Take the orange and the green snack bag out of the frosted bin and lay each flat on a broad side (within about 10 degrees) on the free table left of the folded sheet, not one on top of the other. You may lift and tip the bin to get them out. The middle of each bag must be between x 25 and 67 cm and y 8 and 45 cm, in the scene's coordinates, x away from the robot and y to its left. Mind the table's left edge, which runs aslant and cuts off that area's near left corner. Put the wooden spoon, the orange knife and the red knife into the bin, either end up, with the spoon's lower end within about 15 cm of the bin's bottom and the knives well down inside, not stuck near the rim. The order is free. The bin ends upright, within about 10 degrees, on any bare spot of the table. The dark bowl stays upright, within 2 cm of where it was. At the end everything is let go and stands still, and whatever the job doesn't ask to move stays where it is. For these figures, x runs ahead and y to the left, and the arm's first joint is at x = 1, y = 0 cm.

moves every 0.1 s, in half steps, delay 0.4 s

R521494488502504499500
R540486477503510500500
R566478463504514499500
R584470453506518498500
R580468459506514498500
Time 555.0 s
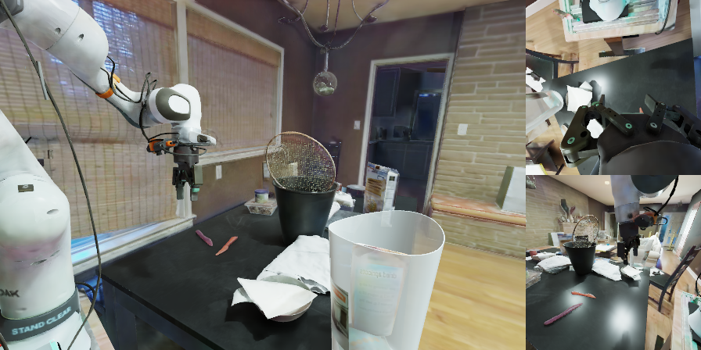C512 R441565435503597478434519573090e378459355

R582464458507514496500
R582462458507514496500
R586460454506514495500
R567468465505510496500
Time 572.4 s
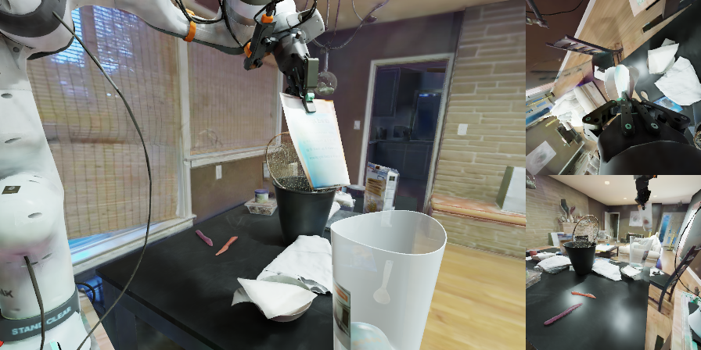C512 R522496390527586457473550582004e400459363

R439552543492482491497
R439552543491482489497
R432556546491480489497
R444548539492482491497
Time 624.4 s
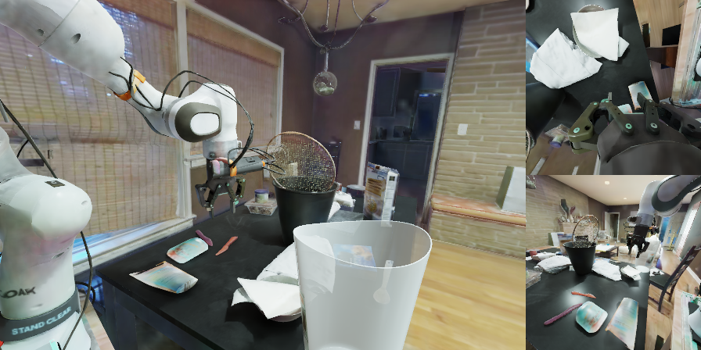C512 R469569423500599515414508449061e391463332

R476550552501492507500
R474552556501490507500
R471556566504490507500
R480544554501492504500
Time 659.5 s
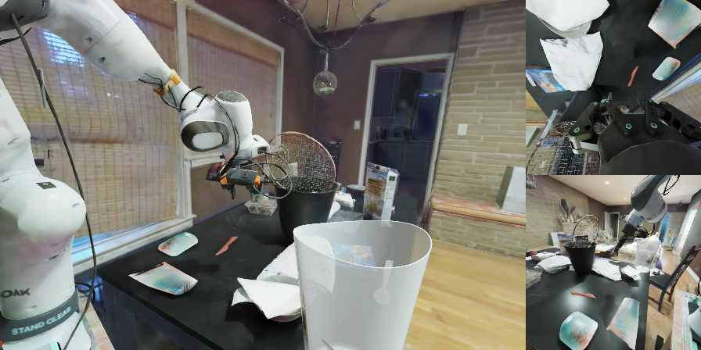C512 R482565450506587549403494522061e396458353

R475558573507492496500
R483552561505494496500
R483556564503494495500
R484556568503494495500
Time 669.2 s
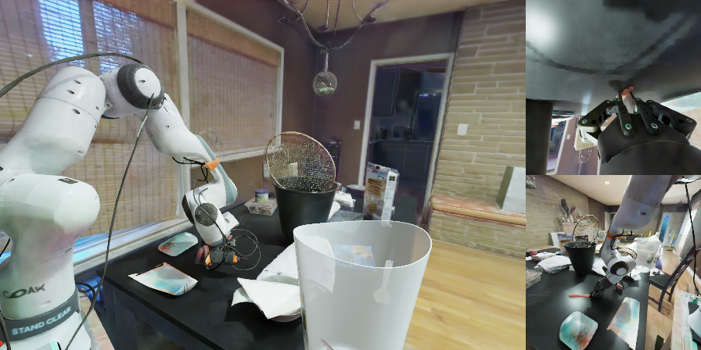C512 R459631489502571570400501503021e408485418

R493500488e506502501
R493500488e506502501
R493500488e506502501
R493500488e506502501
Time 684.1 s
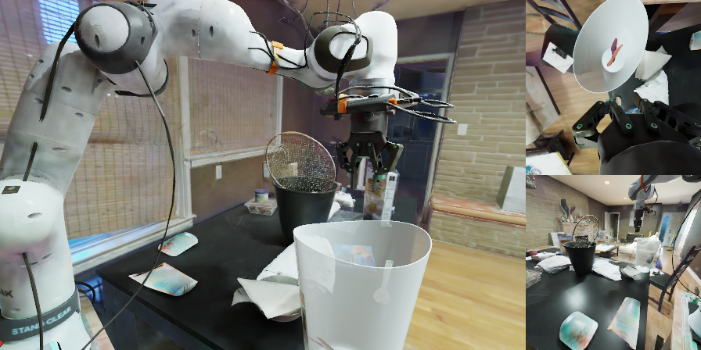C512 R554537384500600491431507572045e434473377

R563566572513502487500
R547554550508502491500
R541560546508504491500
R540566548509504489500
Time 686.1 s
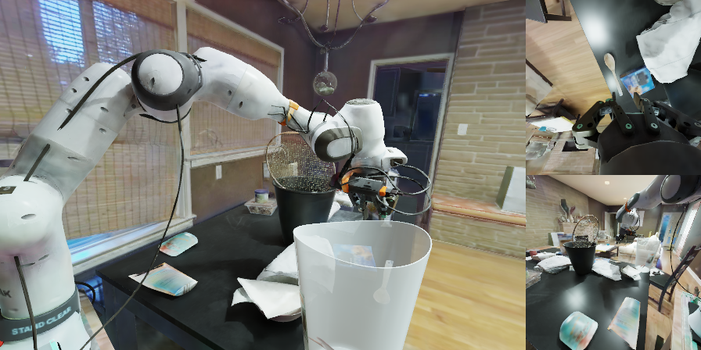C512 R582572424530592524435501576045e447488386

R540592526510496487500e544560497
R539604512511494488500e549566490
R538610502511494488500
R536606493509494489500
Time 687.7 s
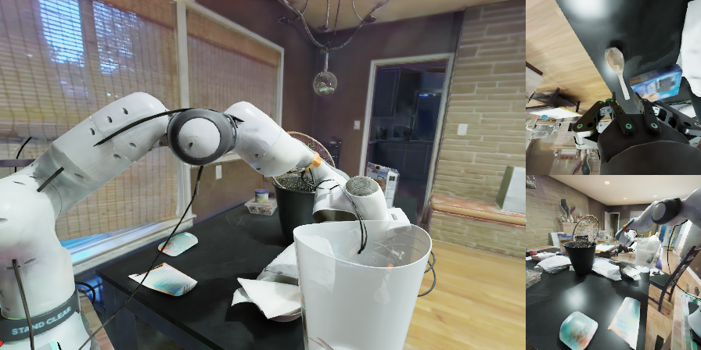C512 R594609425543581539435499576045e462509382

R513542510497494497500
R512538511499494498500
R511534509
R509530511
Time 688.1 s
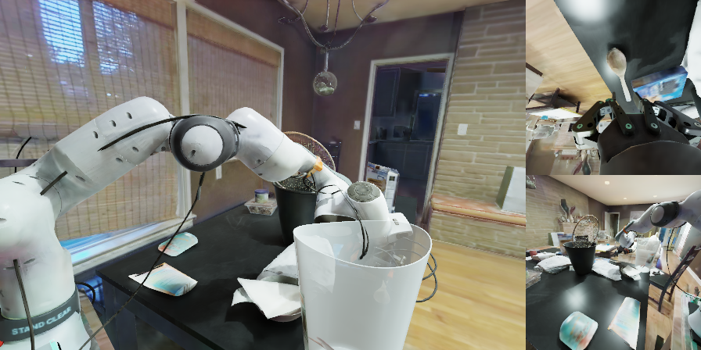C512 R595611425543581539435498576045e463511382

R508528509
R506526510499494498500
R505526512499494498500
R503526510499494498500
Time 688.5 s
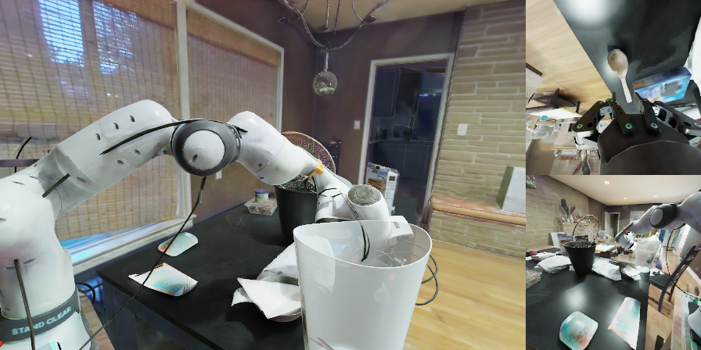C512 R596613425544581539435499576045e464513382

R503526510499494498500
R503526510
R505526509
R505528509
R504524507
R504520507
R504516507
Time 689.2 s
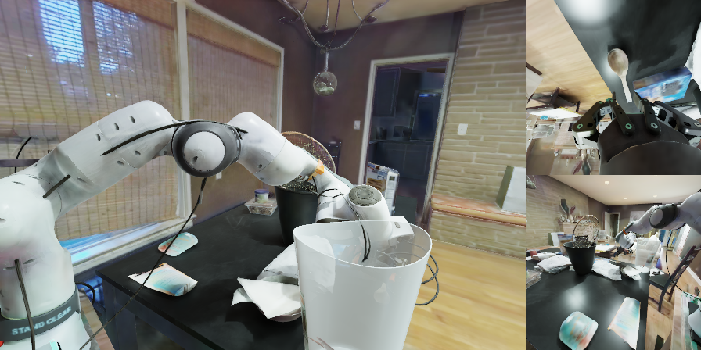C512 R596613425544581539434499576045e464514382

R504516507
R504516507
R502516506
R502512506
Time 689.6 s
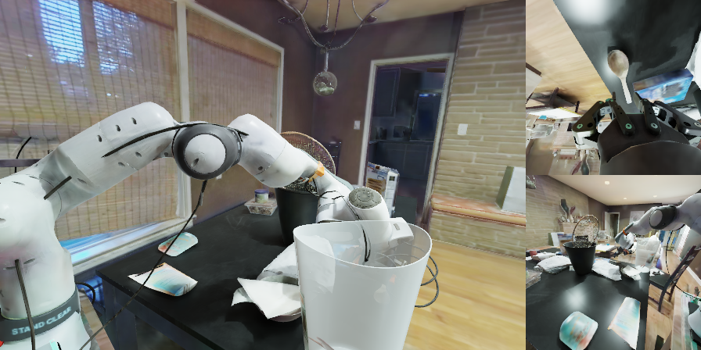C512 R596615425544581539434499575045e465515382

R502510506
R502510506
R501510504
R501512504
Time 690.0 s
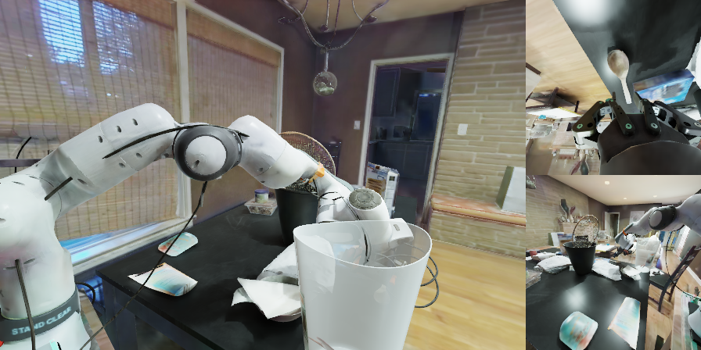C512 R596615426544581540434499575045e465515382

R501512504
R501512504
R501510504
R501510504
R501510504
R501508504
R501506504
R501506504
R501506504
R500506503
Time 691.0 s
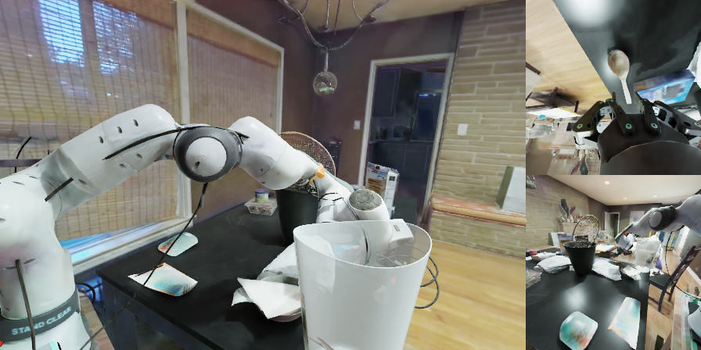C512 R596616426544581540433499575045e465516382

R500506503
R500504503
R500504503
R500504503
R498504504
R498504504
R498504504
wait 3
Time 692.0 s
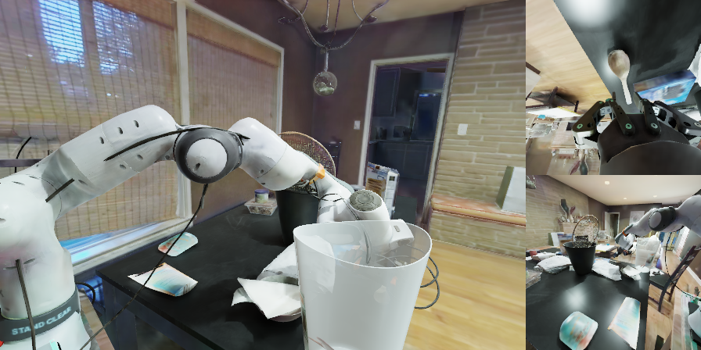C512 R597616426544581540433500574045e465517382

hold
hold
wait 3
R507516505
R514534514
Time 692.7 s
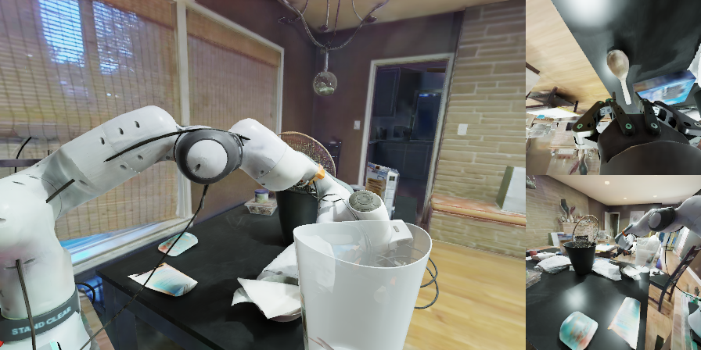C512 R596617427544581540433499574045e465518382

R521552522
R525560526
R526558525
R524540519
R522532513
R519526507
R515524503
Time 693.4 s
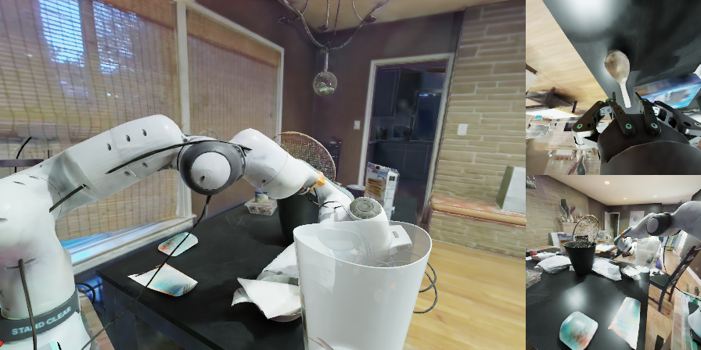C512 R598624430543581540432500573045e467525384

R514522501
R510518499
R507516499
R507518499
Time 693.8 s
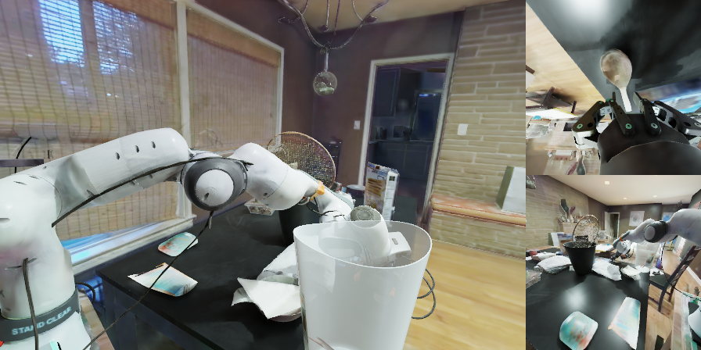C512 R600628432543580541432500573045e467532385

R506520498
R506518498
R505512496497504503500
R502512496497504503500
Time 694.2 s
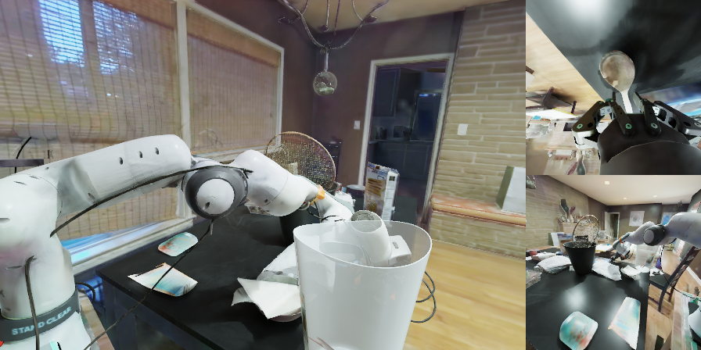C512 R601631433544580541432500573045e468536385

R501512494497504503500
R499512493497504503500
R499512493498504504460
R499512493498504504460
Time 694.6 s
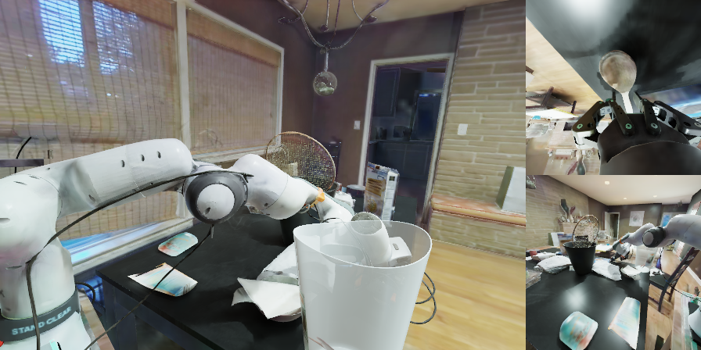C512 R602632433544580541432500573045e468538385

R498512494498504504460
R496514495497504505467
R495514494497504505477
R495516494497504505485
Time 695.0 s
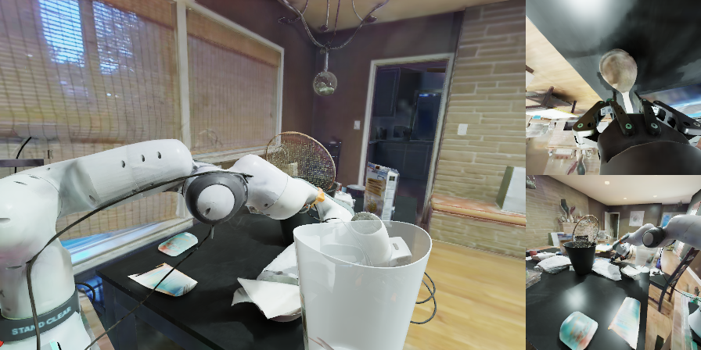C512 R602632433544580541432500573038e468539385

R495514494497504505486
R493514495497504505486
R493514495498504504490
R493514495
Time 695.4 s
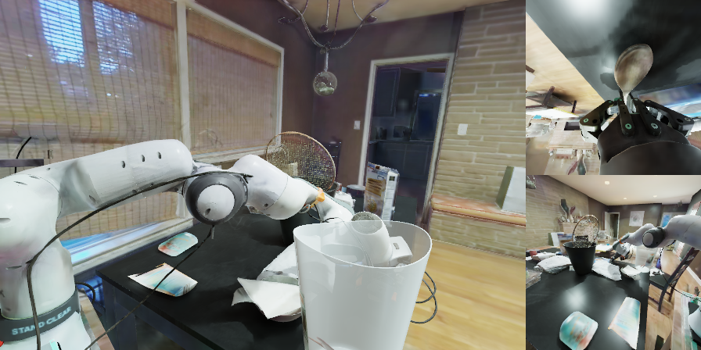C512 R602631433544580541432500574015e468539385

R495514494
R495514494
R493514495
R493514495
R495514494
R493514495
R495514494
R493514495
R493514495
R493514495
R493514495
R493514495
R493514495
R493514495
R495514494
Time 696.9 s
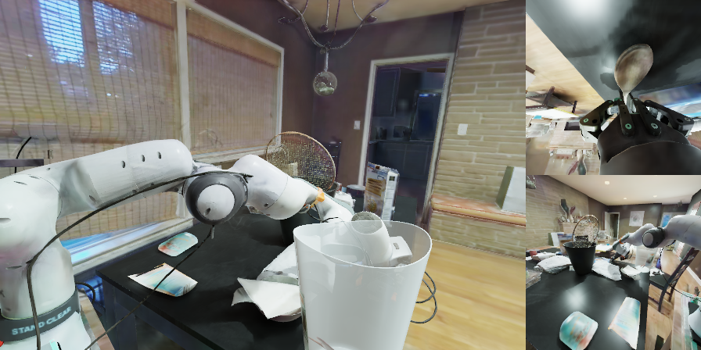C512 R602631433544580541433500574015e468539385

R493514495
R493514495
R493488495
R493460495
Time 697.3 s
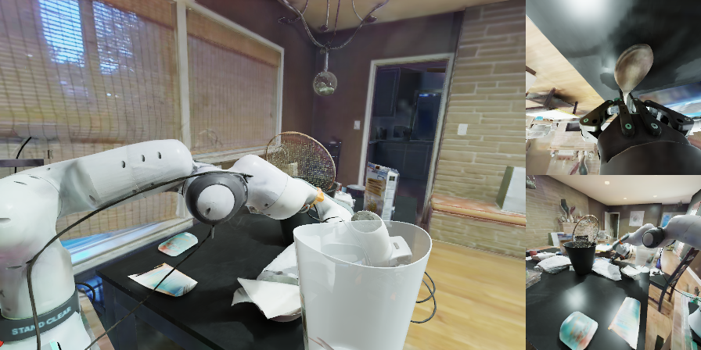C512 R602631433544580540433500575015e468539385

R489418491497500503490
R486376486497502505490
R477336475495506509490
R474358478495504509490
R460352468493506514490
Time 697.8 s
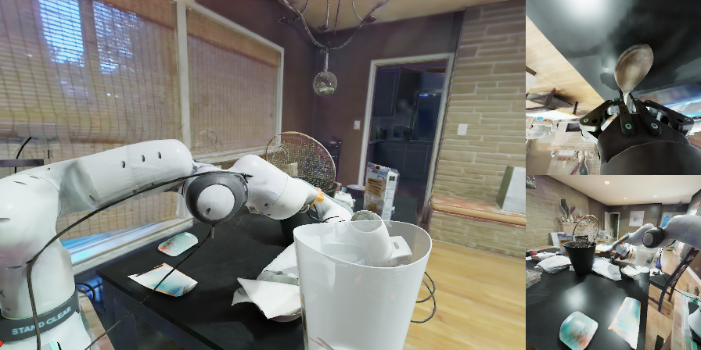C512 R602631433544580540434500575015e467537385

R448352457493510516490
R441342448491512518490
R447372458494510515490
R441364458494510515490
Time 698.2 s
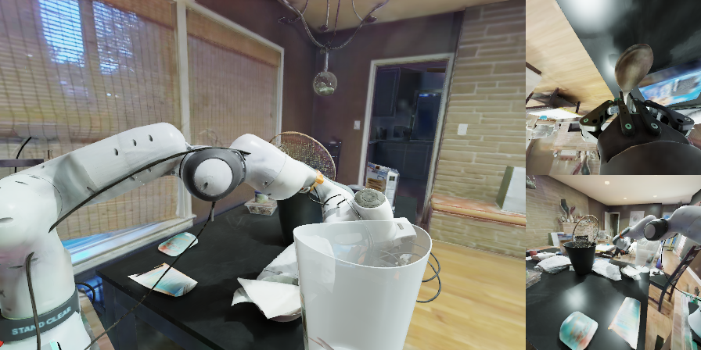C512 R603615431544582537435500576015e466526386

R439360455494512518490
R436346449493514519490
R447374461496510514490
R445366462496510514490
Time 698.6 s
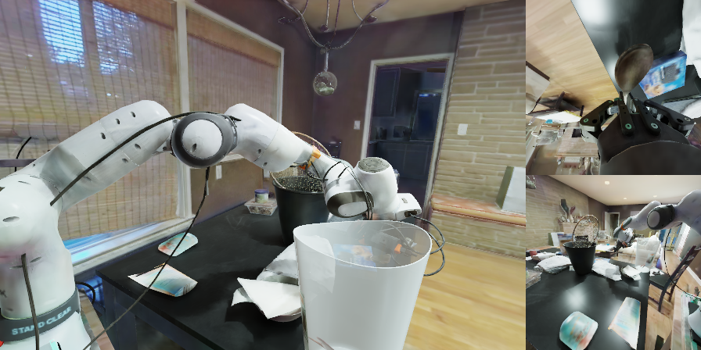C512 R599598426540586532439499579015e462511386

R443362459496510514490
R439346455494512515490e446414472
R437330453496514517490
R449366467497510513490
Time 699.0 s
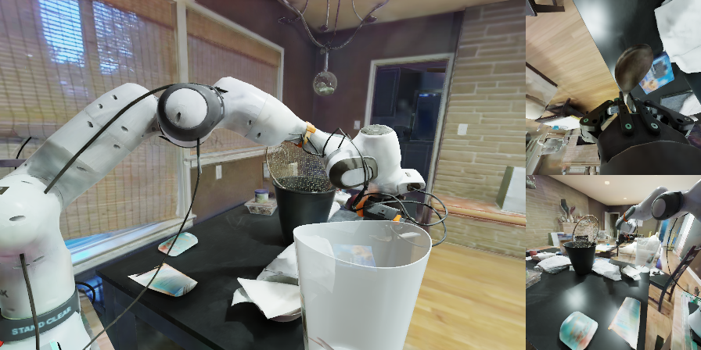C512 R594580420535590525444498583015e456498385

R451362466499510514490
R449368461497510513490
R446358454496510514490
R429364440496510514490
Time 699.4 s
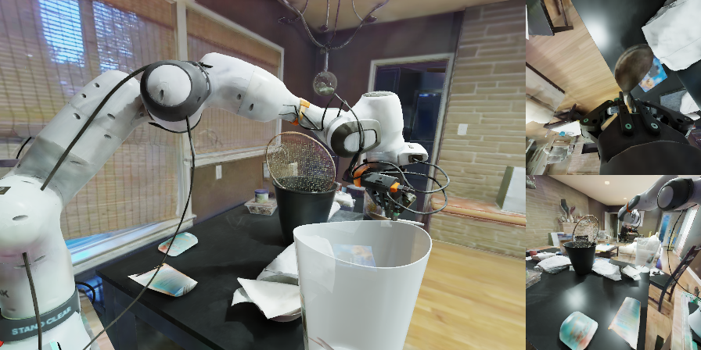C512 R589564414530593519450498586015e451491383

R414372431497510513490
R407398429498508510490
R404422435499506508490
R399442441502504509490
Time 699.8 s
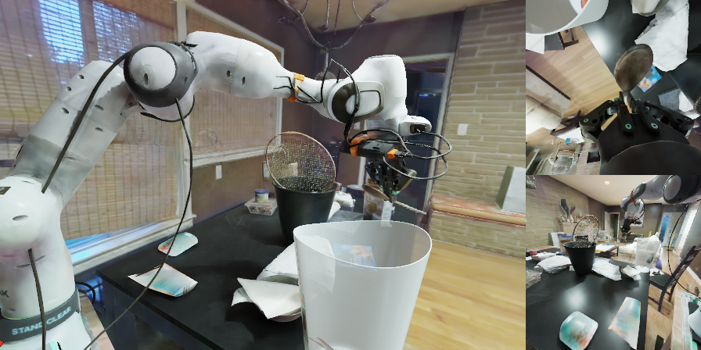C512 R582548408524596514455498589015e447485380

R413460461504502507490
R410462461504502507490
R407460458504502507490
R401456450504504507490
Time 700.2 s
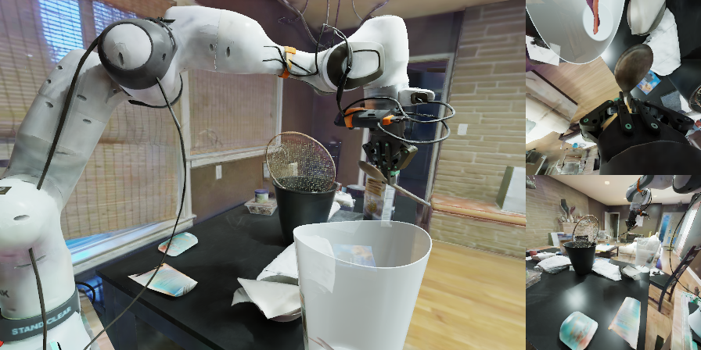C512 R573535396520598509460500592015e441478377

R414458463505502506490
R410456461505502506490
R408456459505502506490
R402456452502502506490
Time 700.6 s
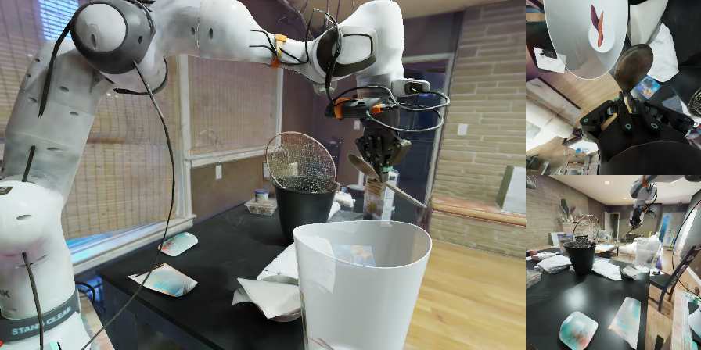C512 R563532388516599506463500593015e433471373

R415460464504502505490
R412460464504502505490
R410460461505502506490
R405460455505502506490
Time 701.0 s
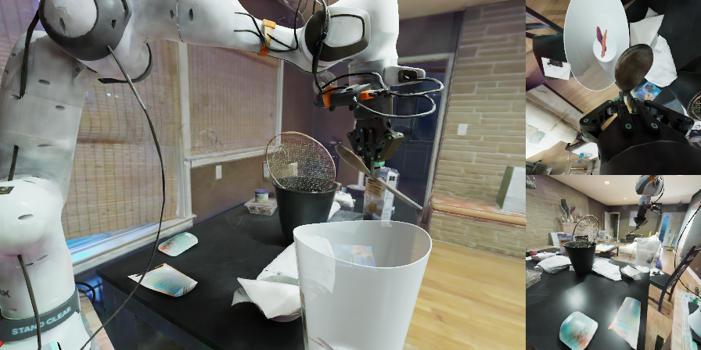C512 R556528381513599504466500594015e427467370

R419464466507500505490
R415462464505500503490
R413462461504500505490
R407460455504502505490
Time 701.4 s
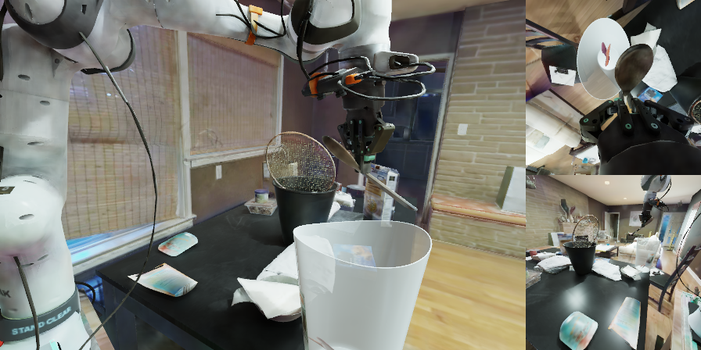C512 R547524373510599502468501595015e420464366

R419466466505502503490
R420466463507502505490
R416468458505502506490
R415470454504502507490
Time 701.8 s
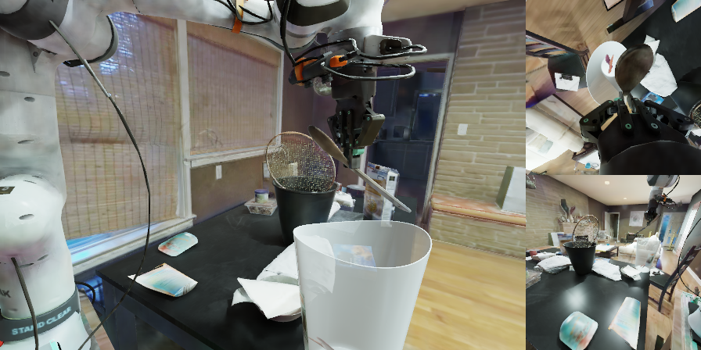C512 R538521365507600500471502596015e413461361

R427490457503504510490
R441512464502504514490
R473542483503504519490
R500564500501504520490
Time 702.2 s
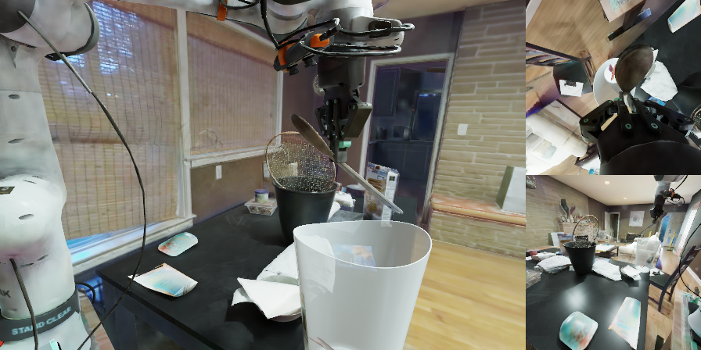C512 R529517358504600499473502596015e407460357

R522574510500504521490
R537580519501504523490
R546578521502504522490
R554572520502504522490
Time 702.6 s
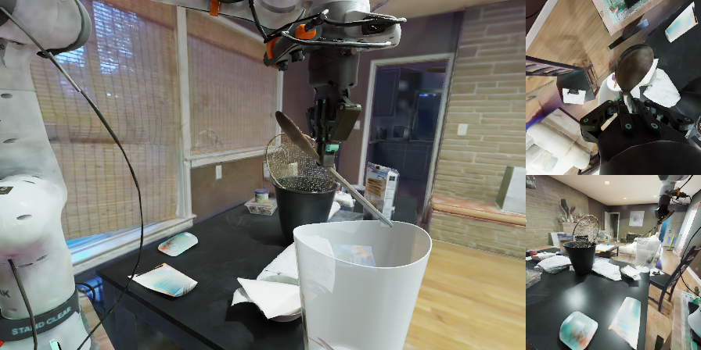C512 R522519352497600497477502597015e406459356

R544546518504502515490
R543546517506502516490
R541548518506500516490
R544556518507500518490
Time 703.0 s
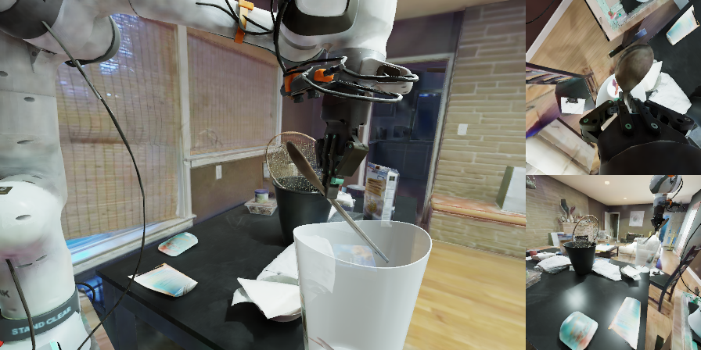C512 R526534353485599494479503598015e416462361

R537540516506498513490
R531548516507498512490
R526554515507498512490
R520564517509498514490
